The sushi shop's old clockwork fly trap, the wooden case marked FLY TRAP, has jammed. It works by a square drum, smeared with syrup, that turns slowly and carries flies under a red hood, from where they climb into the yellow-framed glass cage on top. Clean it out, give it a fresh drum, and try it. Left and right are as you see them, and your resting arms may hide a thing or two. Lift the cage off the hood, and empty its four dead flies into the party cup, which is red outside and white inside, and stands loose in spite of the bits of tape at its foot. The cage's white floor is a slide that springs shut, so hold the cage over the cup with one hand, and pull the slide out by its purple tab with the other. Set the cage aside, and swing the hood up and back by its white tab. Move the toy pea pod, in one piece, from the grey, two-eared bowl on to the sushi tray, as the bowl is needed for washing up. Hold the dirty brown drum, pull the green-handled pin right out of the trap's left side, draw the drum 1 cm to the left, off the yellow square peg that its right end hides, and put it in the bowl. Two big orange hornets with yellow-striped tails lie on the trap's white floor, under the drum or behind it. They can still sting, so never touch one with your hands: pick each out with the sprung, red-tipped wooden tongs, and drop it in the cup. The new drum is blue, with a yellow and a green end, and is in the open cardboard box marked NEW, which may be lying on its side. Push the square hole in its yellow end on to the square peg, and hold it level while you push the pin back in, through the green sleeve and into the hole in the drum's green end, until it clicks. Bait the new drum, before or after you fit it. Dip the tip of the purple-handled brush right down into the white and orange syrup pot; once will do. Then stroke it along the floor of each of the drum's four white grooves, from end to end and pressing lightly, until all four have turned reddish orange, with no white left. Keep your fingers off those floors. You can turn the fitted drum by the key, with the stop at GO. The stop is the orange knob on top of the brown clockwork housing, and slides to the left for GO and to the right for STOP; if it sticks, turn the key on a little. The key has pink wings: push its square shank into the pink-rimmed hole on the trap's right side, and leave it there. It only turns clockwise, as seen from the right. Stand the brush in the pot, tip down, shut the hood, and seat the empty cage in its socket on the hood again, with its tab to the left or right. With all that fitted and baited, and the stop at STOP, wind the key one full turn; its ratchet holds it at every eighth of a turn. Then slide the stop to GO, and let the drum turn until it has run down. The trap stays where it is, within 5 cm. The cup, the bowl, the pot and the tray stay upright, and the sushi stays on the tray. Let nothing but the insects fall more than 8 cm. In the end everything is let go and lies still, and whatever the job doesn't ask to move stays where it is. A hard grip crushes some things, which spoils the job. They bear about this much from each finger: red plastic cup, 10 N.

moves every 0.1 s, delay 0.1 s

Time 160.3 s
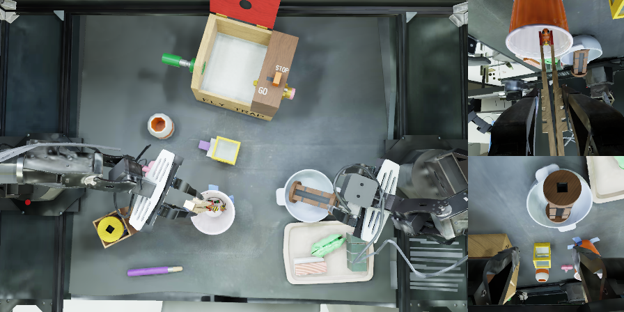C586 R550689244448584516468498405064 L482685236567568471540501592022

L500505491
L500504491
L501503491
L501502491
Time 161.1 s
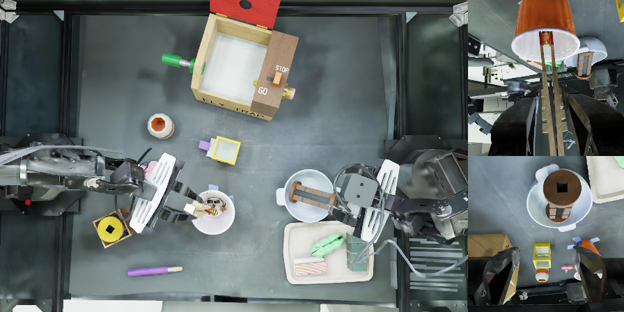C586 R550689244448584516468498405064 L482686234566569469541502591022

hold
hold
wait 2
L501499500500500500514
L501499500500500500505
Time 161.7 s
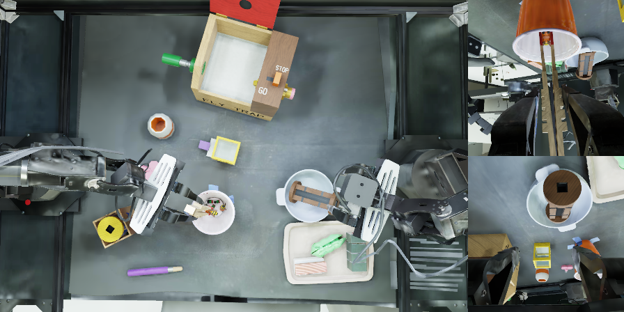C586 R550689244448584516468498405064 L482687233565569469541502591023

hold
L501499500500500500495
hold
hold
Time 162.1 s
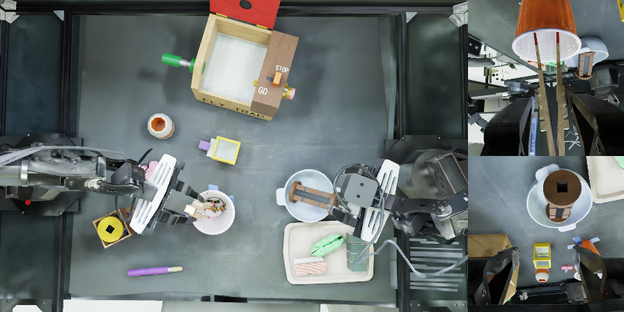C586 R550689244448584516468498405064 L482687233565569469541502591029

hold
L500500500500500500507
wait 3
L500487500500500500504
L500474500
L495468507505504499500
L490468513511508498500
L485477521515511497500
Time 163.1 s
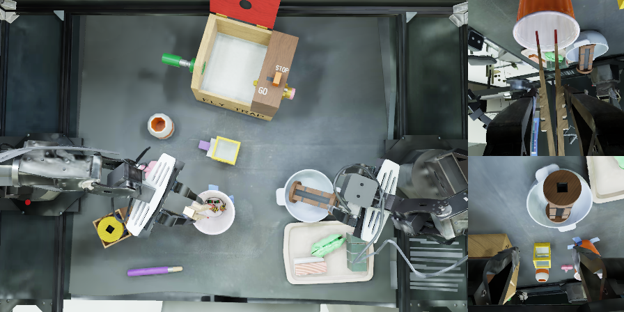C586 R550689244448584516468498405064 L481678234564571469546498589027

L484485526517512497500
L483492528518512498500
L483495528518512498500
L482496527518512498500
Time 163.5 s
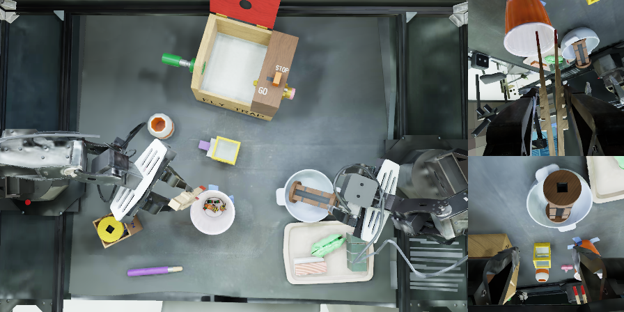C586 R550689244448584516468498405064 L475675242561575474559479578027

L482497527518512498500
L482499527518512498500
L482501527519512498500
L481504527519512499500
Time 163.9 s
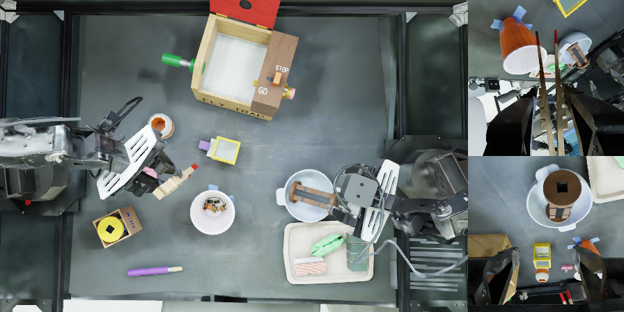C586 R550689244448584516468498405064 L471674249560578480569464563027

L480506526518512499500
L480507527518512499500
L480508527518512499500
L479510526518512500500
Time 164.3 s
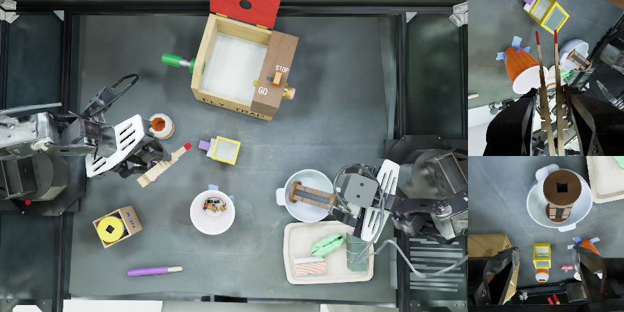C586 R550689244448584516468498405064 L465675258559580487576450542027

L479511526518512500500
L480511526518512500500
L480512526519511499500
R491492500 L480513526518511499500
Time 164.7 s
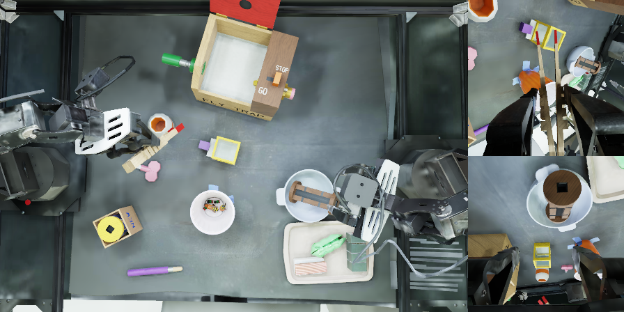C586 R550689244448584516468498405064 L458677267559580496580442514027

R481484501 L481513525518512499500
R469479502 L483513524516510500500
R464478503 L484513520514509500500
R462477503 L486512517512508500500
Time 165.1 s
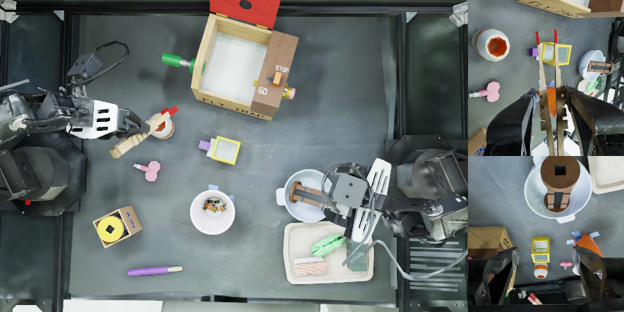C586 R542684245449584517468500405064 L453681275560580503579440490027

R460480502 L487512517512507499500
R458482502 L487513517511507499500
R457484502499499502500 L486513517512508499500
R471488501 L490510512508505500500
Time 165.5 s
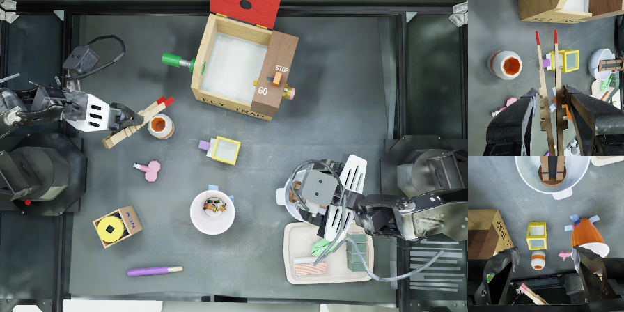C586 R530680246449585517468500405064 L449683280562578507577441474027

R470490501 L491509511507504500500
R464491501 L489512512509506500500
R457491503 L487513516511507500500
R470492503 L490511512507504500500
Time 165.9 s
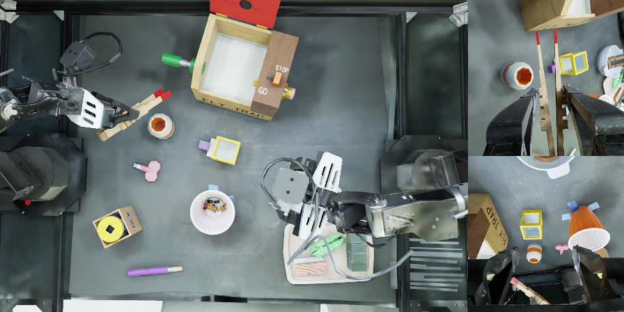C586 R517678247449585517469500405064 L446686285564576511573445459027

R470495502 L490511511507504500500
R465498501 L489513512509506500500
R458499503 L487515515510507499500
R470497502 L490511511506504499500
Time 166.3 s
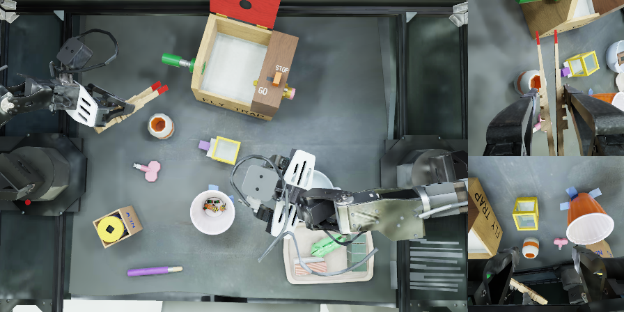C586 R508680247450585517469500405064 L443688288566574513569448449027

R471499502 L491513511506504500500
R466502502 L490514512508506500500
R460506503 L488517515510506500500
R472501503 L490513511506503500500
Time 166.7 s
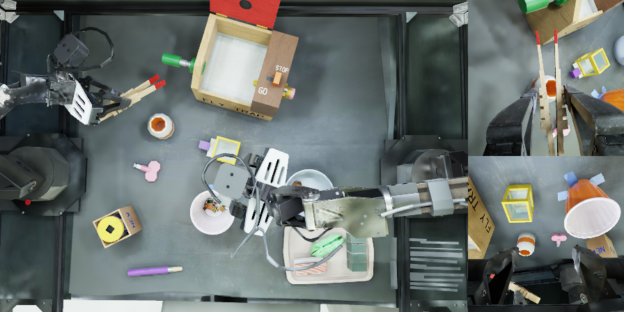C586 R497683248450585517469500405064 L441691292568571516563454438027

R473503502 L491514510506504499500
R468505502499499503500 L489515511508506499500
R464510503499499503500 L487518513509506499500
R474503503499500503500 L491513509505503499500
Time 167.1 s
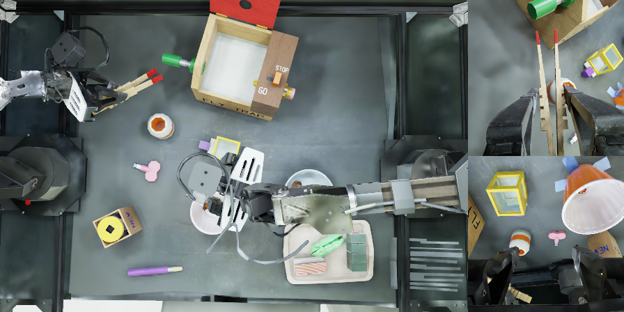C586 R487689249450585516469500405064 L438694297571568519557461428027

R474504502499500503500 L491513509505504499500
R470507502499500503500 L490516509507506499500
R465512503499500503500 L488519512508507499500
R475504502499500504500 L491513508505503499500
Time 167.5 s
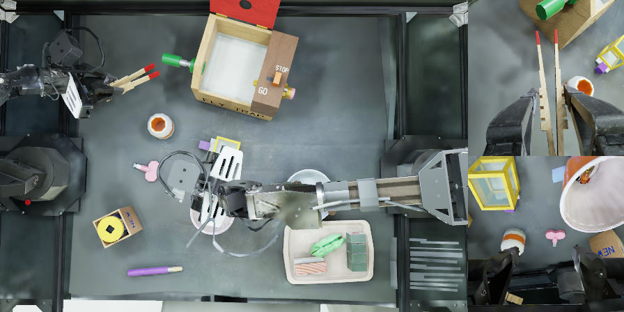C586 R476697250451585516469500405064 L435699302573565520549470418027

R475504502499500504500 L491513508505504499500
R472508502499500504500 L491516508507506499500
R468513503500500503500 L488519512508507499500
R477504503500500503500 L491514507505504498500
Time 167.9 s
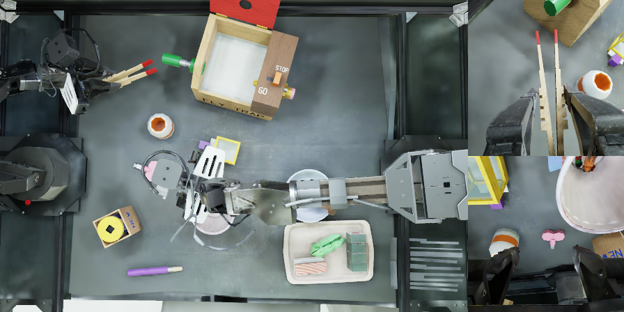C586 R469704251450585516469500405064 L432702305575563521543477413027

R477505502500499503500 L492514507505504498500
R473507502499500504500 L491517508507505498500
R469513503499500504500 L489519511509507498500
R470515503499500504500 L486525513510508498500
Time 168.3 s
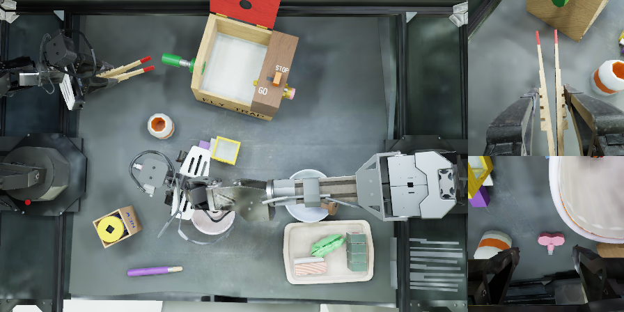C586 R460714251451586516470500405064 L429707310578559521534488407027

R472513502499500504500 L486528514511508497500
R479503501499500504500 L490520511508505497500
R487492501499500504500 L495518506503502497500
R492483500500500504500 L499518502
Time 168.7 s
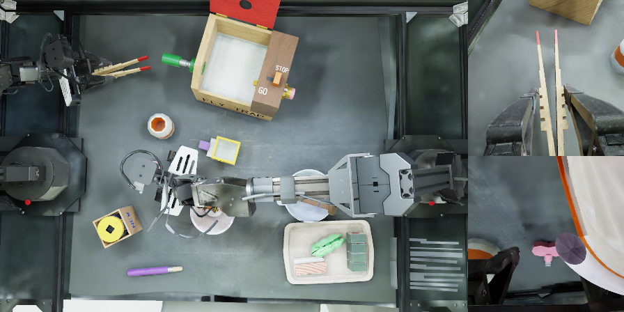C586 R455722252451586515470500405064 L426715314581555521526498404027

R493481500500500504500 L499519500501500498500
R494481500499500504500 L499513499
R494481500499500504500 L499511498
R495481500499500504500 L499510496
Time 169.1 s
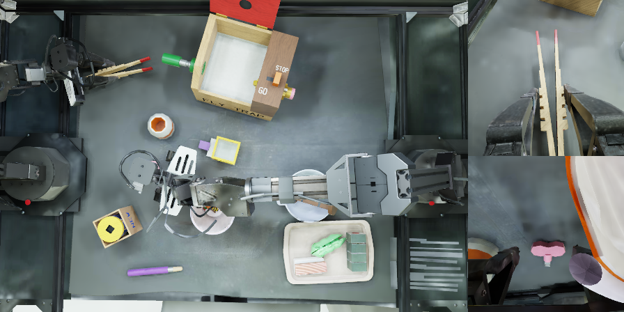C586 R454723252451586515470500405064 L426721315581554521525500403027

R495481501500500504500 L499510496
R496483501500500503500 L499510495
R496485500500500503500 L499509495
R498491500 L499509495
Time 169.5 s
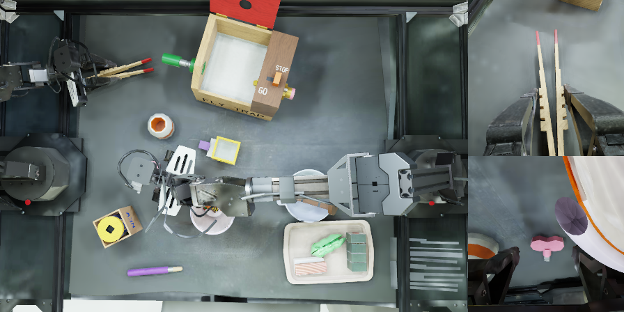C586 R453720252449585515470499405064 L426724315582554521525500403027

R499495500 L499508494
L499505495
L500502494
L500500494
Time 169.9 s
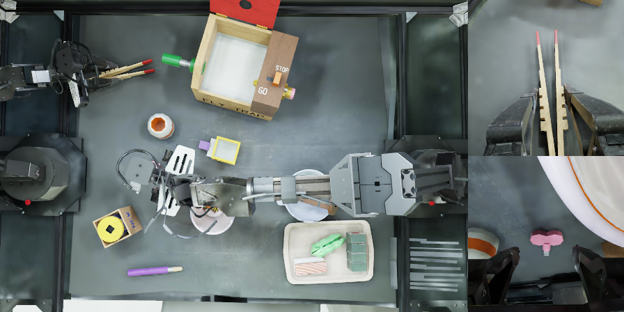C586 R453718252448584515470499405064 L425726316581554521526500403027

L500500494
L500500494
L500500494
L499500495
L499500497
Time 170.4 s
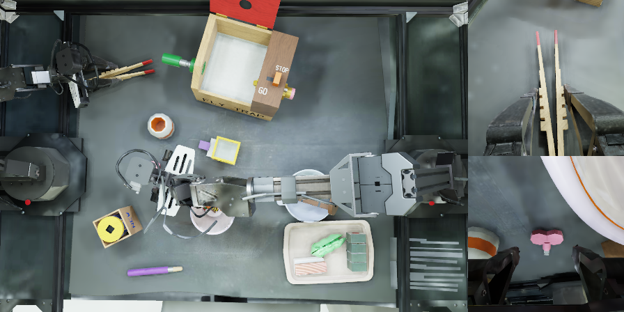C586 R453718252448584515470499405064 L425726315582553521526500403027

hold
hold
hold
R496508501
R491515502
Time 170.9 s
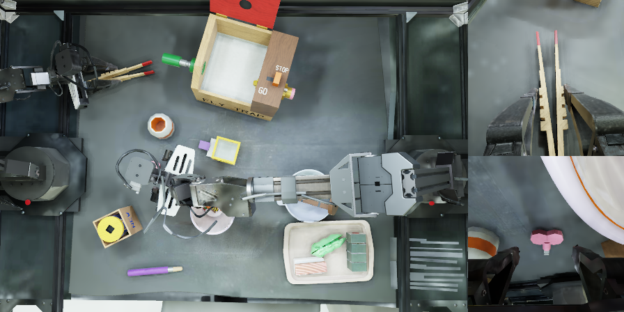C586 R452717252447584515470499405064 L425726315582553521526499403027

R489521503
R491529504
R492527504
R496522502
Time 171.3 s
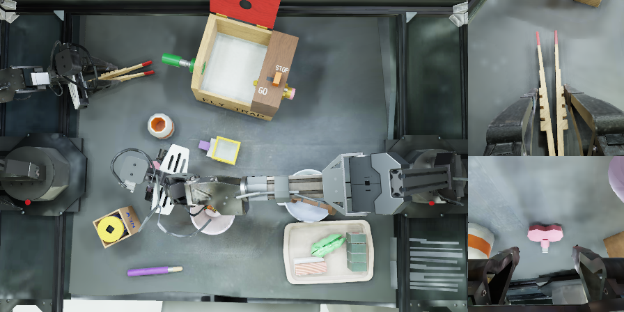C586 R449720253446583515470498405064 L425726314582553521526499403027

R497520502
R498520501
R498521502
R498522503
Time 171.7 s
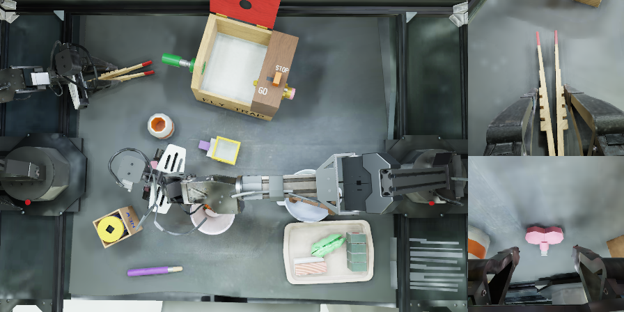C586 R447723253446583515470498405064 L425726315582553522526499403027

R497521502
R498521503
R500519502
R502516501
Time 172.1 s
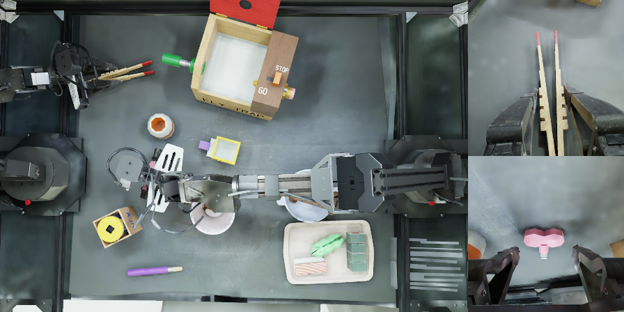C586 R445725254446583515470498405064 L425726315582553522526499403027

R503514501
R502513501
R502513501
R503514501
R503511501
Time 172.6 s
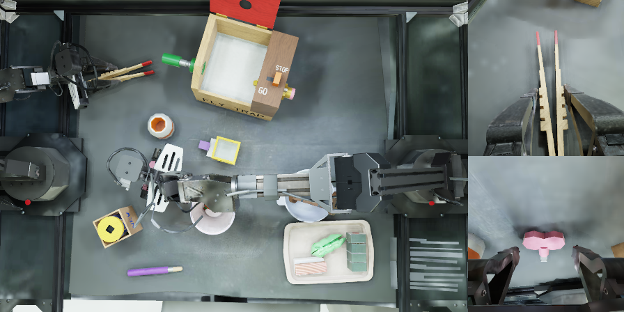C586 R445726254447583515470498405064 L425726315582553522526499403027

R502508501
R501505500
R501502500
hold
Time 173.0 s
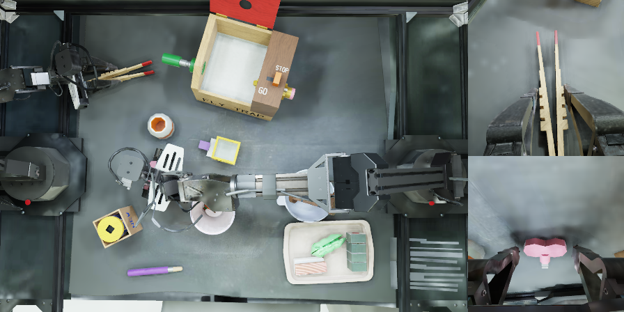C586 R445728254448584515470499405064 L425726315582553522526499403027

hold
hold
R501501500500500500476 L500500500500500500523
R500500500500500500476 L500500500500500500523
R501500501500500500486 L500500500500500500514
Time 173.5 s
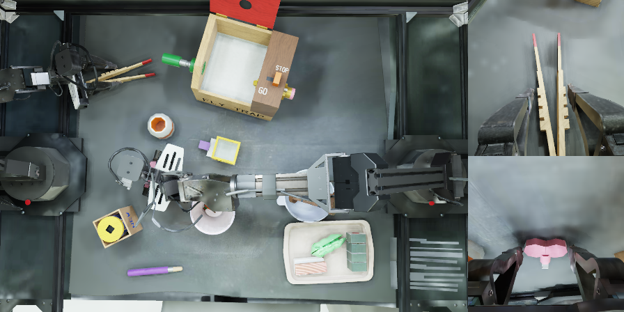C586 R445728254447584515470499405053 L425726315582553522526499403048

R501500501500500500488
R501501501500500500488
R501501500500500499488
hold
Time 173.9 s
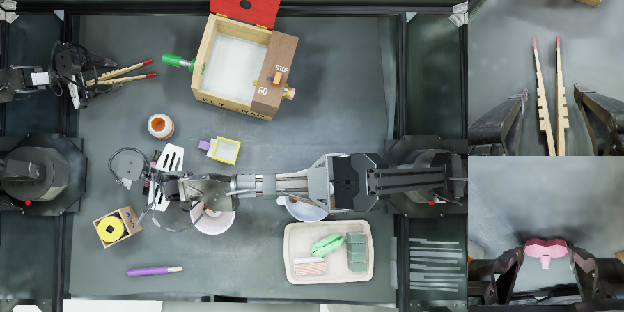C586 R445728254447583515470499404053 L425726315582553522526499403049

hold
hold
hold
hold
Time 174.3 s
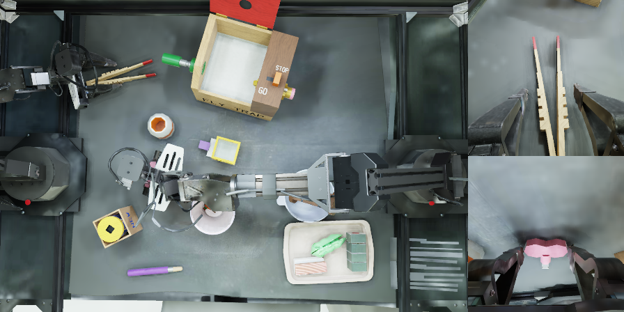C586 R445728254447584515471499404053 L425726315582553522526499403049

R500488500
R500475500
R510461502 L500487500
R519445503500500503490 L500475500
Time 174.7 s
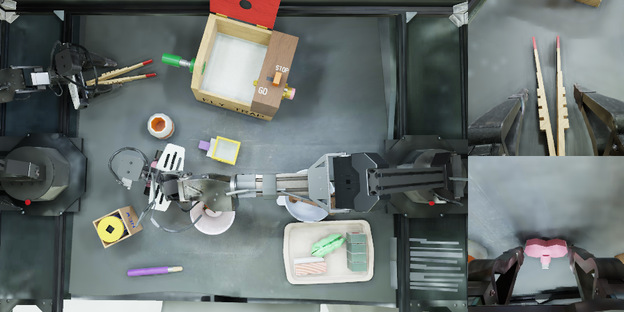C586 R447727254450585515470500405053 L425725314582553521526499403049

R526444504500500504490 L501472490501502504500
R531454505500500503490 L502475481501505507500
R532462506500500503490 L504479473501507509500
R521473504500500503490 L503487481501505506500
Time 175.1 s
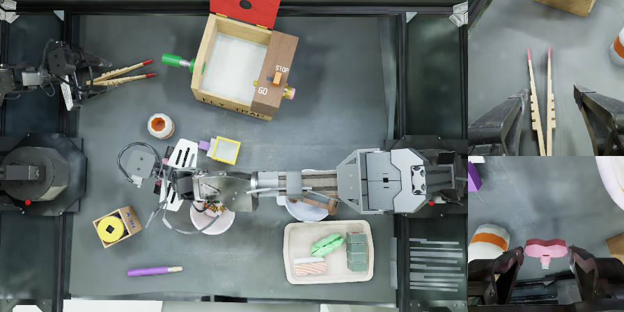C586 R457714255450585515470499405053 L425717310580557519524500403049

R522474504 L503492478502506507500
R527474505 L503493471502507509500
R532470506 L504492464502508512500
R522476505 L503495475501506509500
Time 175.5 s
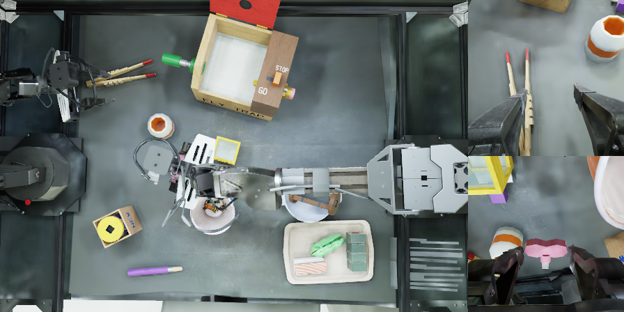C586 R467707257450585515470499405053 L426713301575564515517503401049

R523477505 L503496476502507508500
R528477504 L502495472501507509500
R534474505 L504493465502509511500
R523480504 L503495476502506508500
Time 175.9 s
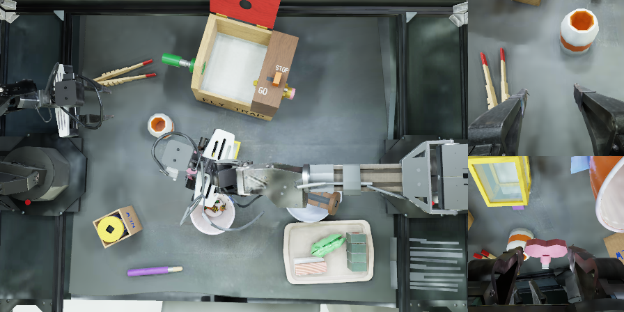C586 R476700259449585515469499405053 L426711291569572510508505400049

R524482504 L503495476502507509500
R529482505 L502494473502506510500
R535478506 L504492466502509511500
R524484504 L504494478503507508500
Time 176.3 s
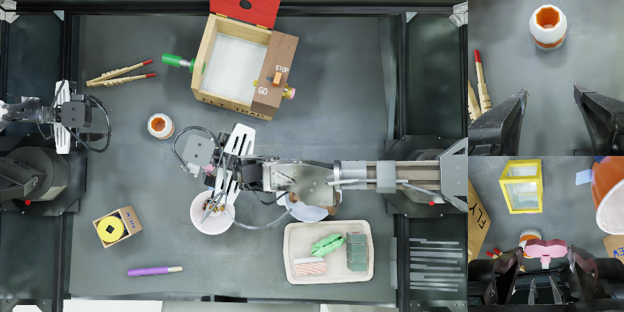C586 R486693260448584515470499405053 L426709280560580505500507400049

R526486504 L503493479503507508500
R530486505 L504490477503506509500
R536482506 L507486470503509510500
R525488505 L508488480503508507500
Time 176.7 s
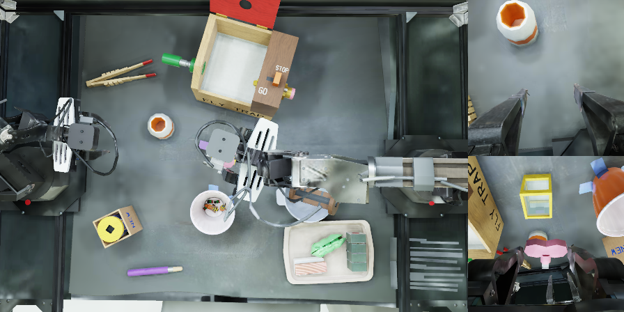C586 R496687262448584515470498405053 L426708270550587502492507401049

R526489505 L508488480504508507500
R531490505 L508487477504506508500
R537486507 L510485467504510509500
R525492505 L509487478503508506500
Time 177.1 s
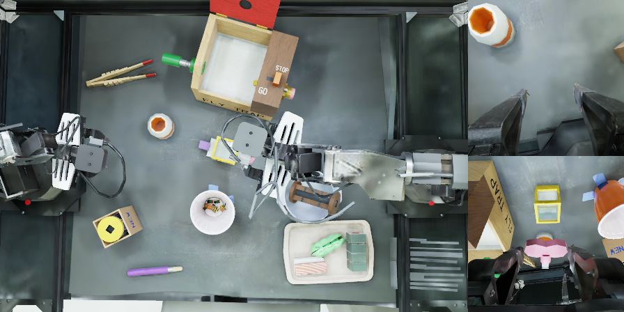C586 R508681264447584515470498405053 L426705259538592500481508402049

R526494506 L509488478503508506500
R531495506 L510487475503507507500
R538493508 L511486465502510509500
R526496506 L510489475502507506500
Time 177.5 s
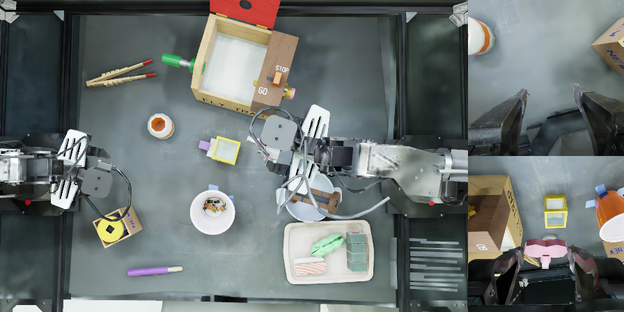C586 R517678266447583515470498405053 L426703252530595500473508404049

R527500507 L510488475502506506500
R531503508 L511487471502506508500
R538503511 L510487462502509510500
R526504508 L510489473501507506500
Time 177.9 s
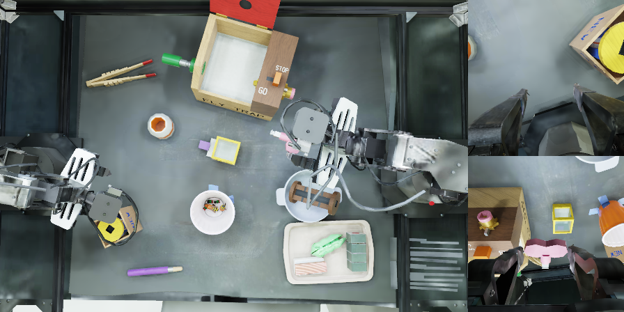C586 R529676269446583515470499405053 L427700243519598500465507407049

R524510511 L510489472501506506500
R526517514 L511488468501506507500
R532520519 L510487460501508509500
R521516514 L509490471500506505500
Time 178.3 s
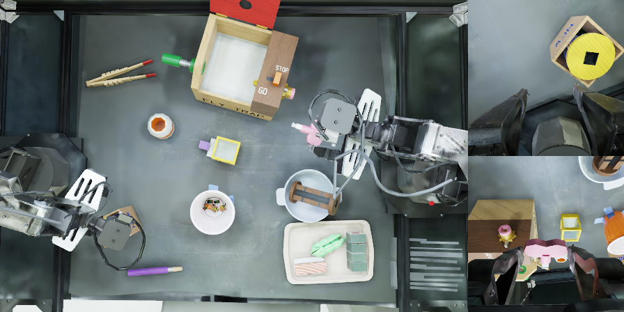C586 R539677273447583516471499404053 L428697233508600502457505410049

R515521515 L509492476500504504500
R513528518 L509491476500504505500
R516534524 L508491471500505506500
R511526518 L508493478500504503500
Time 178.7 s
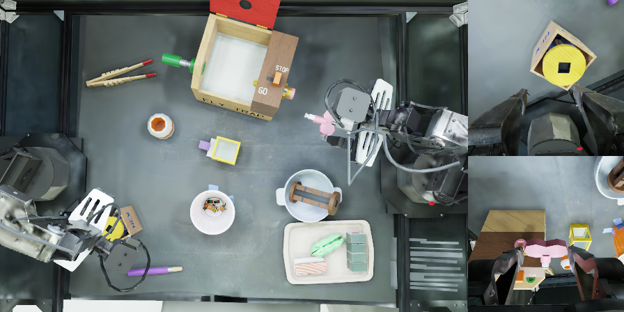C586 R546683279447583516472500404053 L429695226499600503451502413049

R505525515 L507495486
R501526513 L507496492
R501528515 L507496494
R500524514 L507497495
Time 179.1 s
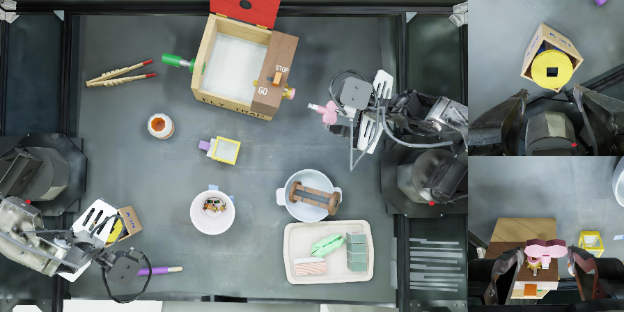C586 R548690285446583516471500404053 L429694223496600503449501414049

R500521510 L507497495
R496516507 L505498496
R493513505 L504498497
R491511503 L502498498
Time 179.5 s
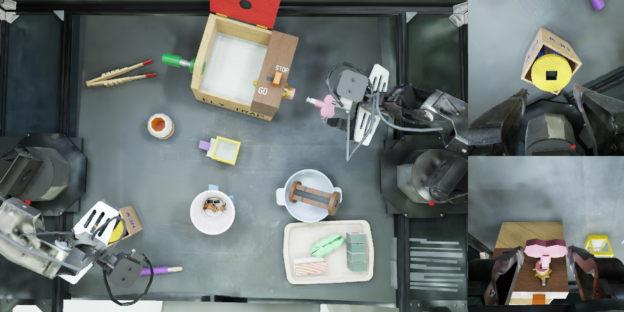C586 R548694289447583516470500405053 L430694222497600503449501414049

R490508504
R488505505
R488505504
R489504502
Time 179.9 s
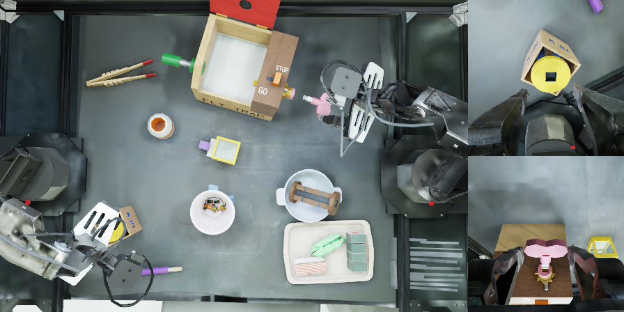C586 R547696290448584516469499405053 L431693221498600503449501414049

R491503500
R493503500
R494503499
R494503499
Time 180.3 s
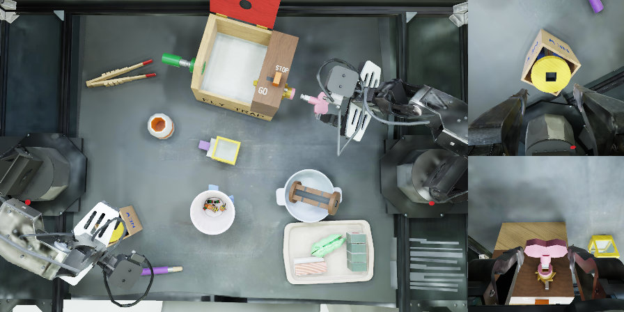C586 R546696291447583516470500405053 L431693221498600503449501414049

R495503499
R496502500
R498502500
hold
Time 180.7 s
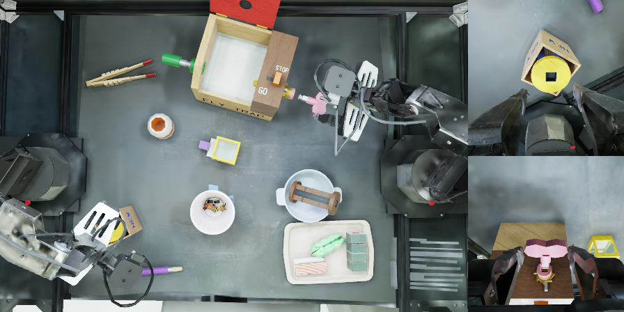C586 R545697291448584516470499405053 L431693221498600503449501414049

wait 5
R500499501
R499498501
hold
hold
